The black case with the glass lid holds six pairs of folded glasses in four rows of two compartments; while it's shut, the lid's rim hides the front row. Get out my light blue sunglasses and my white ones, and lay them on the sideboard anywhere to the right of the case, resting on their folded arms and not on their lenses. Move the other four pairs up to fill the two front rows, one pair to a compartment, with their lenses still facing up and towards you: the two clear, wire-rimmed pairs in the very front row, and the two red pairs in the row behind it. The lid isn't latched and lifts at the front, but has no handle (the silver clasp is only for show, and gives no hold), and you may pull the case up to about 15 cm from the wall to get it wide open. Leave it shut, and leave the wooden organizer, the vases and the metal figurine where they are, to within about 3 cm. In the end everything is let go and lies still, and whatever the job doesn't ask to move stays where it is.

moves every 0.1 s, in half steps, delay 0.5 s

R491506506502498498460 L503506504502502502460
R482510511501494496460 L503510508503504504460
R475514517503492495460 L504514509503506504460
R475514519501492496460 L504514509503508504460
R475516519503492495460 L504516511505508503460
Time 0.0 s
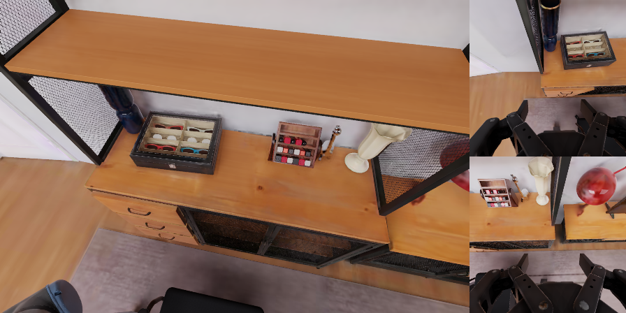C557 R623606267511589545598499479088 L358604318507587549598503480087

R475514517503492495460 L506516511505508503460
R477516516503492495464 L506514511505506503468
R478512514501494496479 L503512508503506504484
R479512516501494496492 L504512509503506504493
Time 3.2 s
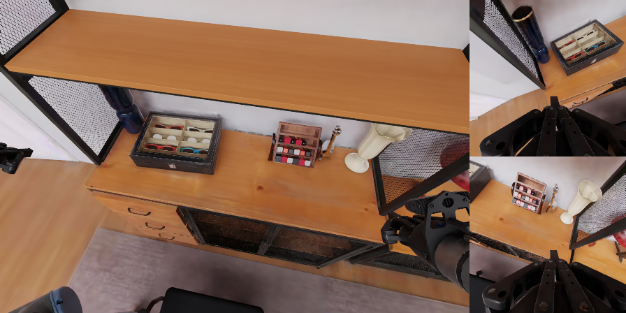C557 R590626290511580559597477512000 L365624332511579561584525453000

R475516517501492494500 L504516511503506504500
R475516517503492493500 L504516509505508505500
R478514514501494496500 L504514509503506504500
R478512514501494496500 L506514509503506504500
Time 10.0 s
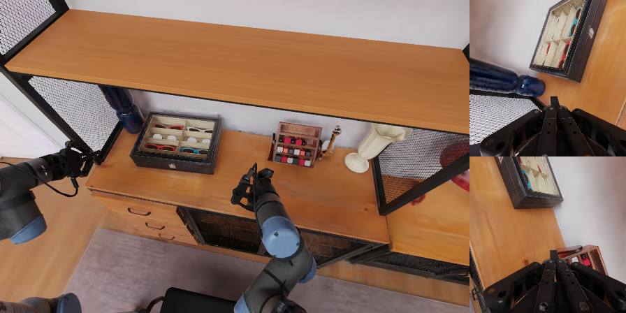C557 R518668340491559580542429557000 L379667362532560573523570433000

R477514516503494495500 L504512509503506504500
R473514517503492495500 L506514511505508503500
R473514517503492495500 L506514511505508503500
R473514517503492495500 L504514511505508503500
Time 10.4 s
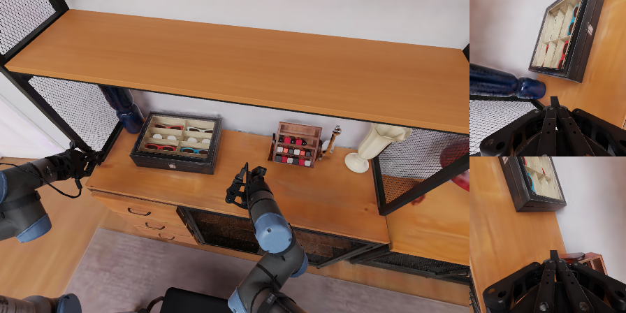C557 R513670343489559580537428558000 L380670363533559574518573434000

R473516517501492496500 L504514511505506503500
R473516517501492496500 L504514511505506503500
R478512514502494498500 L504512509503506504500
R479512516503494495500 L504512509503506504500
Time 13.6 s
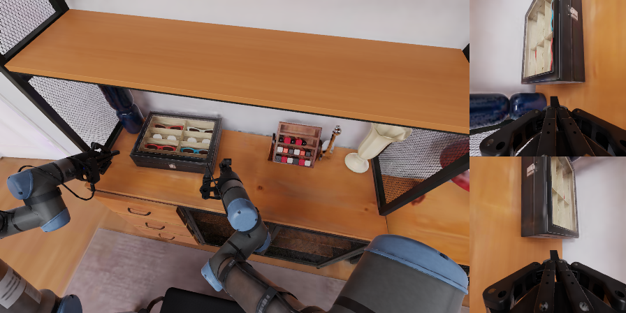C557 R489684359477554581510418557000 L385684373543554572495581442000

R495504505 L500502502
R495504505502498498500 L498502502
R496504503 L500504502
R496504503 L500502502500500502500
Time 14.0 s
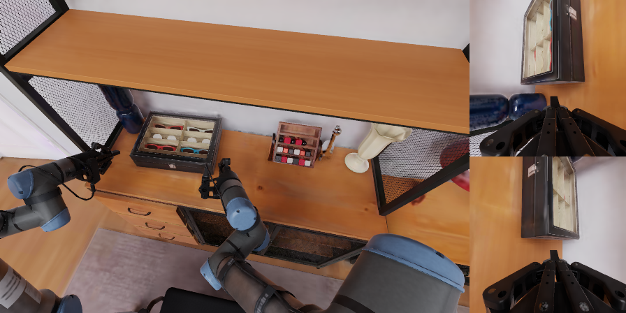C557 R488685359477554581509418557000 L385685373544554572494581442000

hold
hold
hold
hold
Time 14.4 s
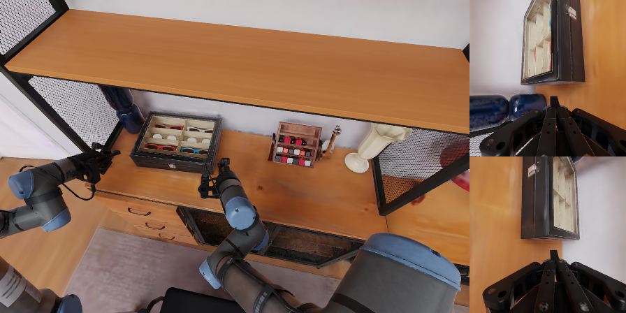C557 R487685360477554581507418557000 L386685374544554572493582443000

R497506509 L504506509
R495512515 L509512517
R494516521 L514520522
R496516523 L514520522
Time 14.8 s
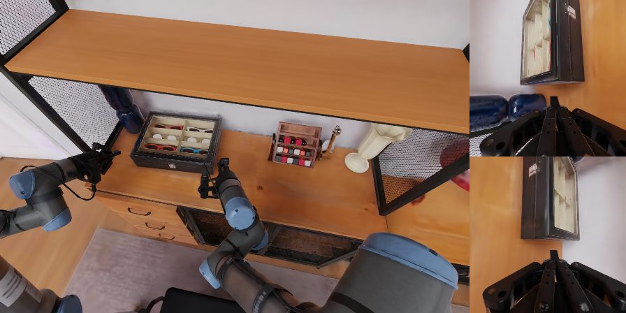C557 R487686360477554581507418557000 L386685374544554572493582443000

R496516523 L514522520
R498514521 L514520520
R499510514 L510514512
R499510514 L508512513
R499510514 L508512511
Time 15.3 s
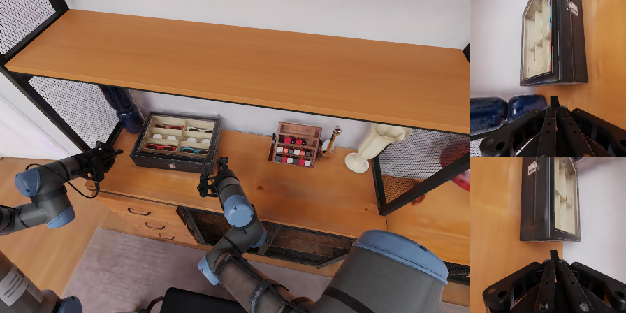C557 R486688363477554581507418557000 L388688377544554572492582443000

R499512514 L509516515
R498510513 L508514513
R498510513 L508514511
R498508513 L508512509
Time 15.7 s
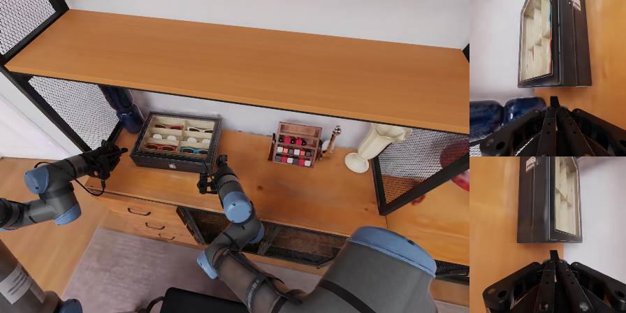C557 R485690367477554581507418557000 L390691380544554572492582443000

R500508512 L506512509
R499506508 L503508508
R499506508 L503504504
R499506506
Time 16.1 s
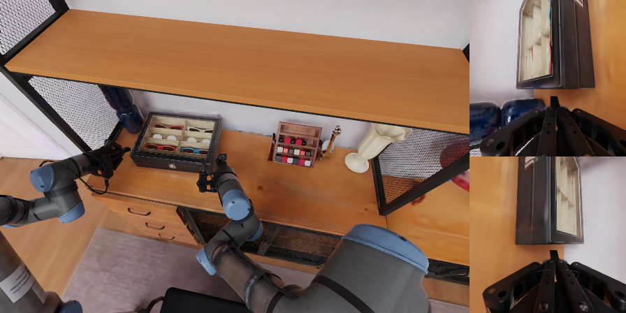C557 R484691369477554581507418557000 L391692382544554572492582443000

R499506508
R501506508
R501506508
R501506506
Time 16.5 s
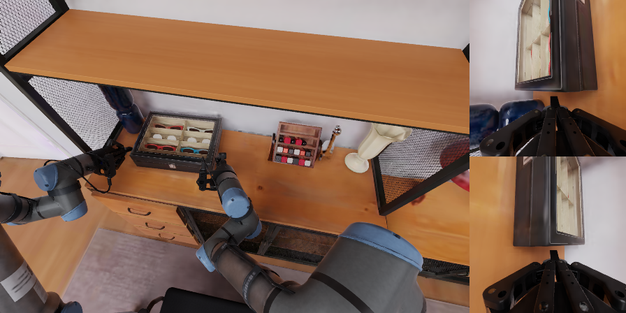C557 R484692370477554581507418557000 L392694383544554572492582443000

R501504506
R499502504 L502502500
R496502503 L504502499
R496502501 L506500499
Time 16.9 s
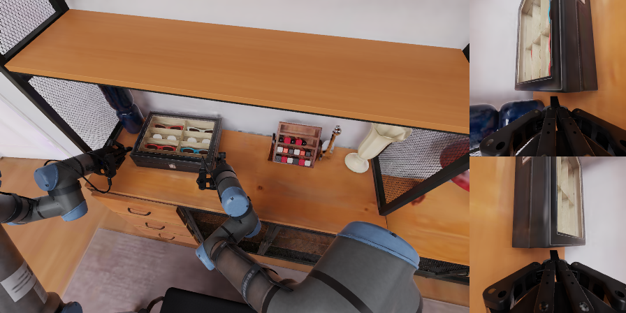C557 R484693372477554581507418557000 L392694383544554572493582443000

R494502501 L506500499
R494500501 L506500499
R494500501 L504500499
R494500499 L504500499
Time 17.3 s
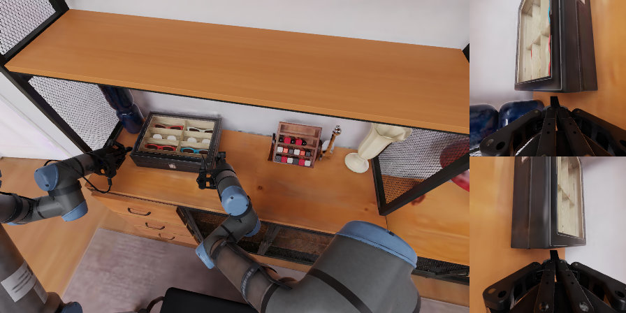C557 R483694372477554581507418557000 L393694383544554572493582443000

R492502499 L506500499
R492502499 L506500499
R492502499 L506500499
R491500497 L506500499
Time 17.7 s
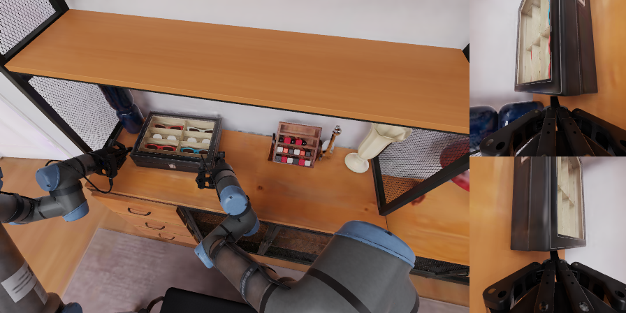C557 R483694373477554581507418557000 L393694383544554572493582443000

R491500497 L506500499
R491500497 L506500499
R491500497 L506500497
R491500497 L506500497
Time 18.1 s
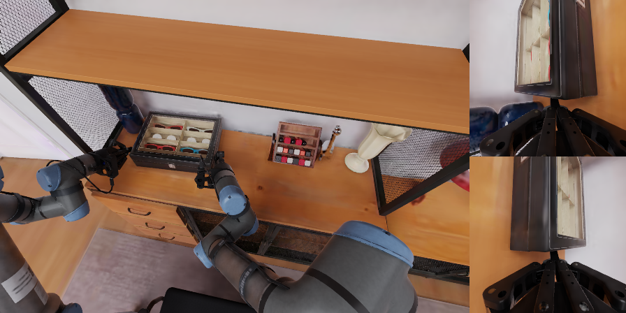C557 R482694373477554581508418557000 L394694383543554572493582443000

R491500497 L508500497
R491500497 L508500497
R491500497 L508500497
R491500496 L508500497
R491500496 L508500497
R491500496 L508500497
R491500496 L508500497
R491500496 L508500497
R491500496 L508500497
R492492489 L506492491
R492482481 L505482483
R491474475 L506474479
R490468477 L504468479
R490468479 L504470479
R490468477 L504470479
R492468477 L507470481
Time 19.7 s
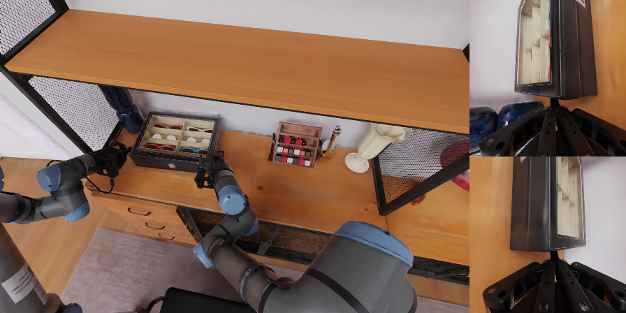C557 R482693372478554581507418557000 L394693382543555572493581442000

R492466479 L507470481
R492466479 L505468481
R490466479 L505470481
R490466479 L505468481
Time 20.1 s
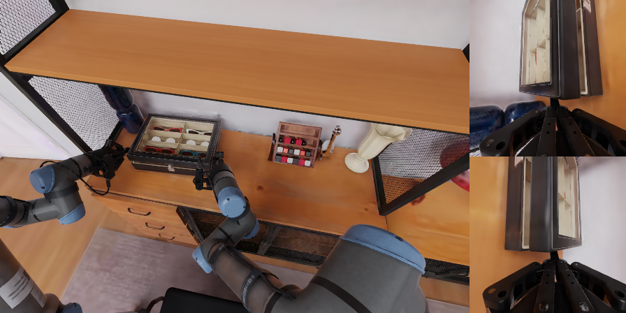C557 R482688368478554581507418557000 L394688378543555572493581442000

R492466481 L505470481
R492466481 L507468482
R492466481 L507470482
R492466481 L507468482
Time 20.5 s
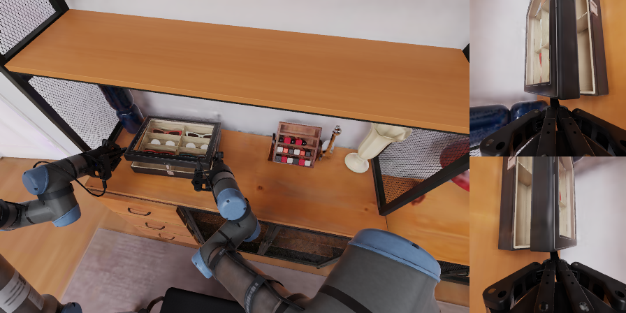C557 R482684365478554581507418557000 L394683376543555572493581442000

R491466481 L505468483
R491464481 L505468485
R492464481 L505468485
R493464483 L507468484
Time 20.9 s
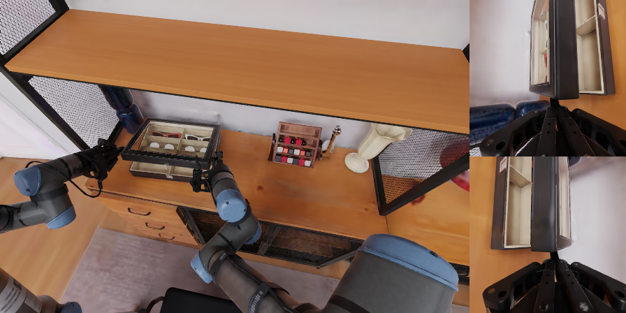C557 R482679363478554581507418557000 L394678373543555572493581442000

R493464485 L507468484
R494464487 L506466489
R494462487502498502500 L506466491504502499500
R495462493 L507466495
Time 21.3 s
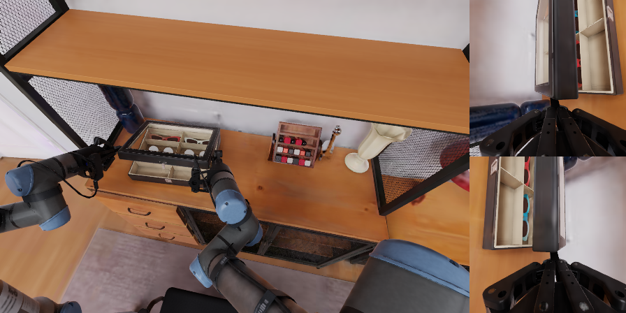C557 R482673360478554581507418557000 L394672370543555572493581442000

R493462497504498501500 L508466499506502499500
R495462505506498501500 L509466504506502497500
R496462509506498501500 L510464508506502499500
R496462513506498501500 L510466512506502499500
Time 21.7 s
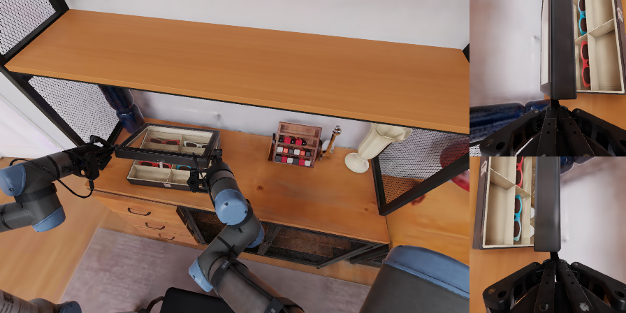C557 R482667358478554581507418556000 L394667369543554572493582443000

R497462515 L511468514
R497466517504498501500 L509472517506502497500
R497466519504498501500 L509472519
R498468521506498501500 L510472521506502499500
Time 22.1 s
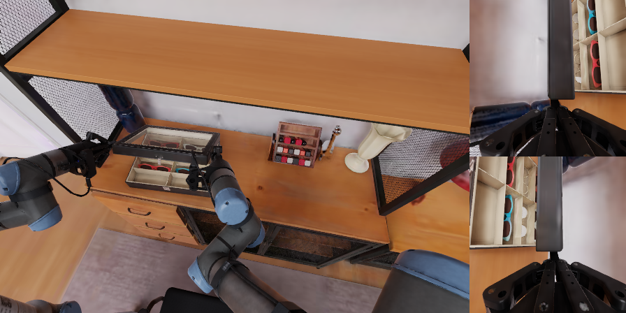C557 R482662359478551583507416554000 L394661370543552574493584446000

R498470523506498501500 L510476521
R498474523 L512478520506502499500
R498476523504500501500 L510478523
R496484513 L509486515
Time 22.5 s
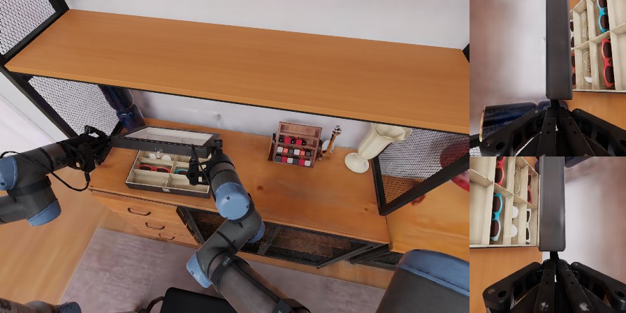C557 R483657363478549584506415552000 L395657373544549575493585448000

R495492505 L509494504
R494496499 L508500497
R494496499 L508500497
R494494499 L508500497
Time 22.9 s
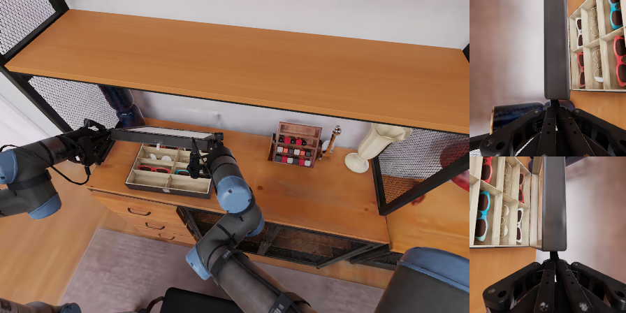C557 R484653367478547585506413550000 L395653378544547577493587450000

R494494499 L508500497
R494496499 L508500497
R493496497 L508500497
R493496497 L508500497
R493496497 L508500497
R493494497 L508500497
R493494497 L506500497
R493496497 L506500497
R504496497 L496500499
R513496496 L486500501
R512498486 L486502490
R506500479 L491504481
R497504472 L499506474
R495504472 L497506474
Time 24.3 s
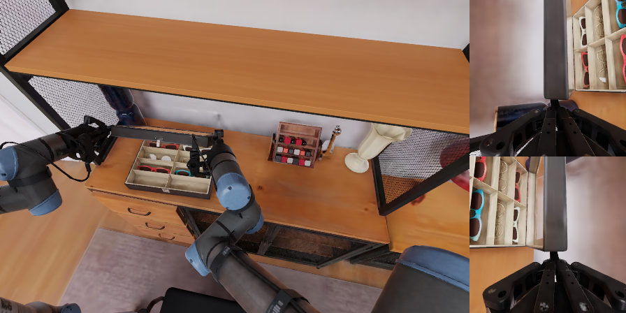C557 R484653367478547585506413549000 L395652378544547576493587450000

R495504472498500500500 L499506474
R493502473 L497504474
R495504470 L499504474498502500500
R495506472 L497506474
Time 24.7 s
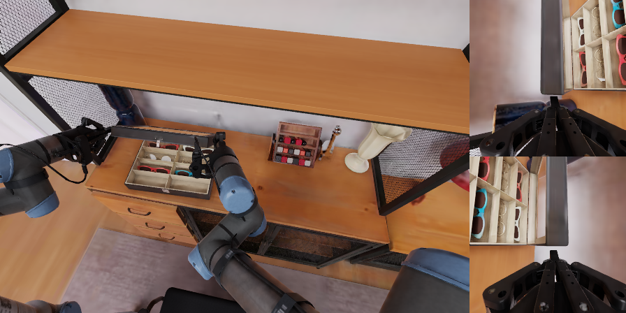C557 R485653364477547585506413549000 L394653376545547576494586450000

R495504472498502500500 L497506474
R493504473 L497506474
R488502480 L507504481
R482502489 L518502487
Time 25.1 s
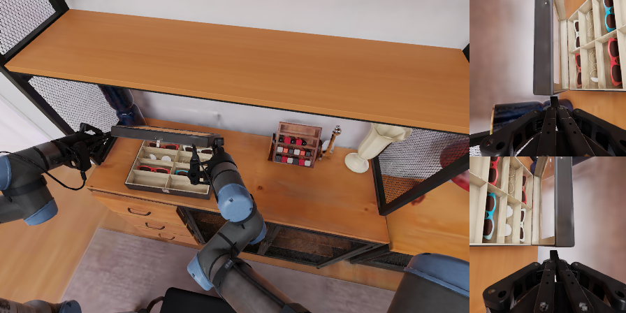C557 R484655359477548585506414550000 L393655370545548576493586450000

R475500496 L525502491
R471504499 L527504491
R481496508 L519496503
R491486518502500500500 L513488514
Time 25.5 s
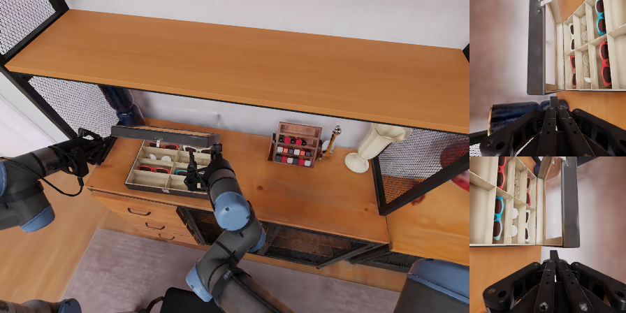C557 R482656355478548585507414551000 L393656367545548575493586449000

R500480524 L504482524502500500500
R505482526504500499500 L504482524
R507484525 L504482524504500499500
R505484526 L504482524
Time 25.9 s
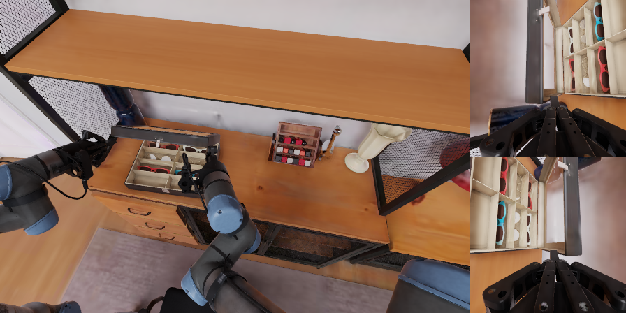C557 R478656355478548585507414551000 L398656366545548575493586450000

R505484528502500500500 L502482524504500499500
R505484528504500499500 L503484526
R507484527 L503486526504500499500
R505484528504500499500 L505486526
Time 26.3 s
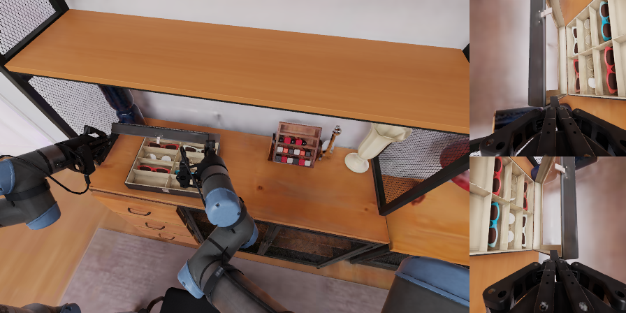C557 R478652360478546586507413549000 L399652370545547576493587451000

R505486528 L503486526
R505486528504500499500 L505486528502500500500
R505486528 L503486528504500499500
R505488530504500499500 L505488528
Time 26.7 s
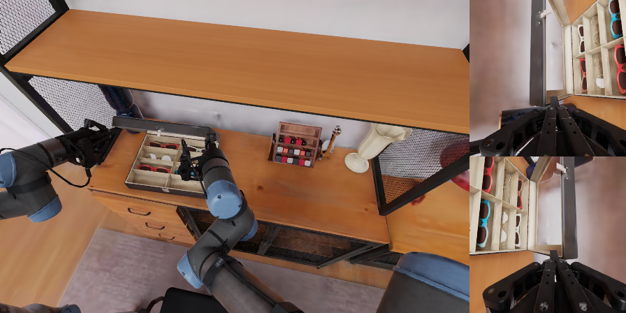C557 R479649364478545587506412547000 L399649375545545577493588453000

R505488530 L503488528504500499500
R507490529 L505490528
R507490529502500500500 L503490528504500499500
R505492530 L505490528
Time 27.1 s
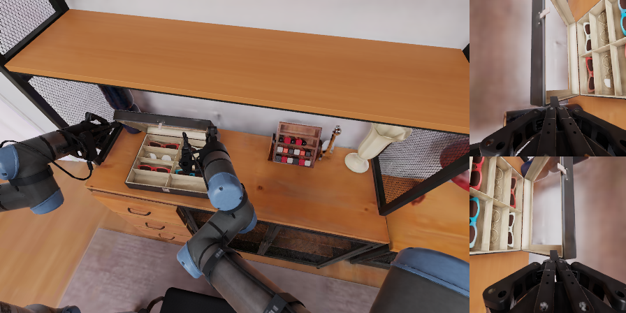C557 R479647369478543587506411545000 L400647380545543578494589454000

R505492530504500499500 L503492530
R505492530 L503492530504500499500
R505494530504500499500 L503494530
R506494531 L503494530
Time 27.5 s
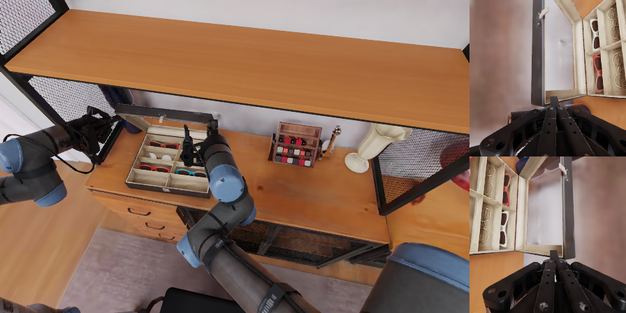C557 R480645374478542588506410544000 L401645385546542579494590456000

R508496531504500499500 L505494530502500500500
R508494531 L505496530
R508496531504500499500 L505496530504500499500
R506496531 L503496530
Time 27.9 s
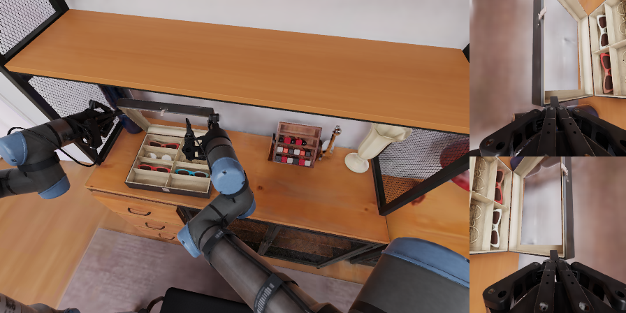C557 R481643380478540589506410542000 L401643390546540580494591458000

R506498531504500499500 L503498530504500499500
R506498531 L503498530
R508500531504500499500 L503500530504500499500
R508500531 L503500530
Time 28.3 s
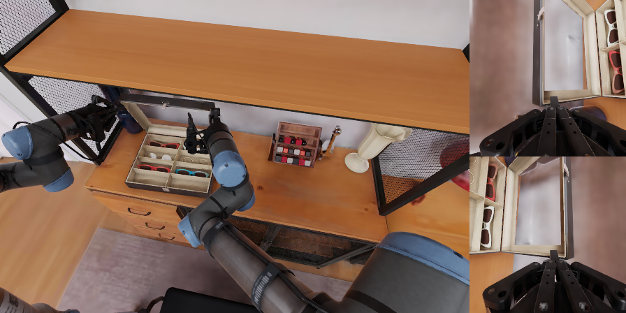C557 R482642385478539590505409540000 L402642396546538580495591459000

R508502531504500499500 L505502530
R505502530 L505500528502500500500
R504502520 L504502520
R505502517 L501502518
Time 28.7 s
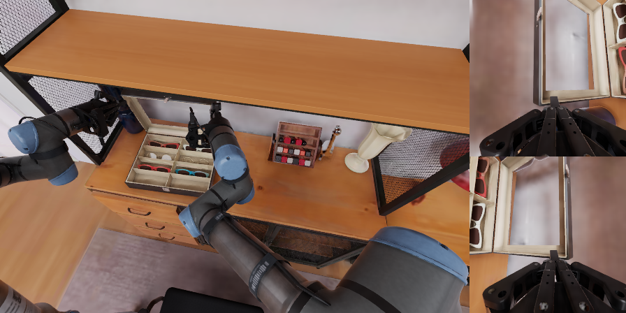C557 R482642390478537590505408539000 L403642401546537581495592461000

R506502519 L501502518
R506502521 L502502520
R504504520 L501502518
R503504518 L503504516
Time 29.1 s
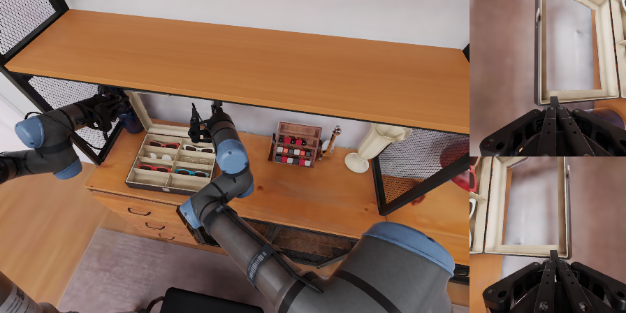C557 R483642395478535591505407537000 L404642406546535581495593463000

R503504516 L503504514
R504504513 L503504514
R504502509 L501502508
R504502509 L501502508
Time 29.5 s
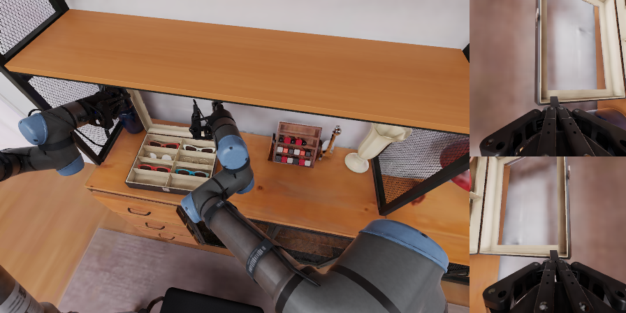C557 R484642398478535591505407537000 L404642409546535581495593463000

R504502509 L501502508
R504504511 L502504510
R504504509 L501504508
R504504509 L501504508
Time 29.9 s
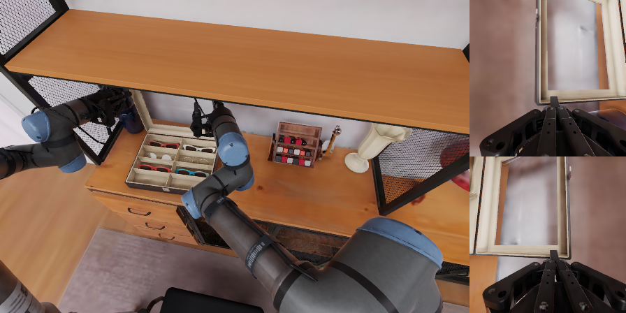C557 R484643400478536591505407537000 L404643411546535581495593463000

R503504508 L501502508
R503502508 L499502508
R503502506 L501502504
R502502502 L500502500
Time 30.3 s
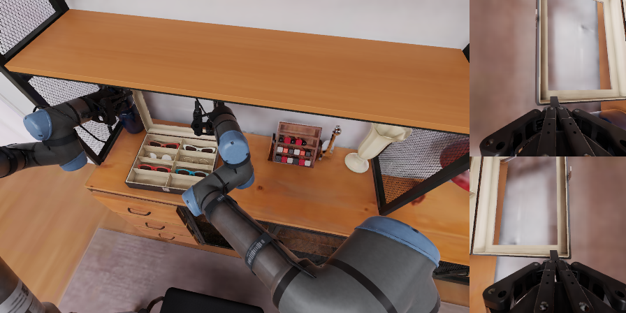C557 R484643402478535591505407537000 L404643413546535581495593463000

R502502500 L499502496
R501502496 L499502494
R499500494 L499500494
R499500494 L499498494
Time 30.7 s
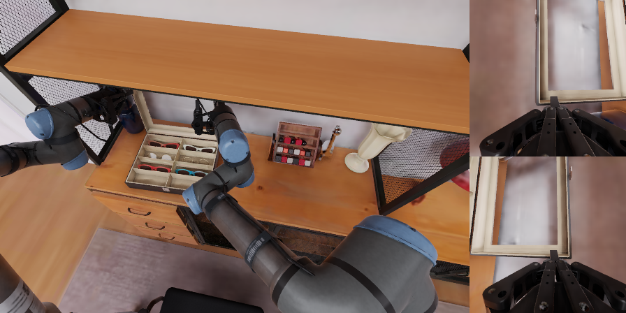C557 R484643403478535591505407537000 L405643414546535581495593463000

R499496494 L497496494
R501496494 L497496492
R499496492 L499496492
R499496492 L499498492
